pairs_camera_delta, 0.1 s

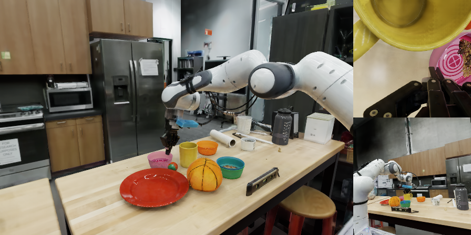R -42 170 1013, -15 99 4, -59 -5 -81, 2. Camera 459, 0 -97 -24

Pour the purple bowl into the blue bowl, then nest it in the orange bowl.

position x=+1 y=-31 z=-7 rotation rx=+0.1 ry=-0.3 rz=-0.4 grip=-2
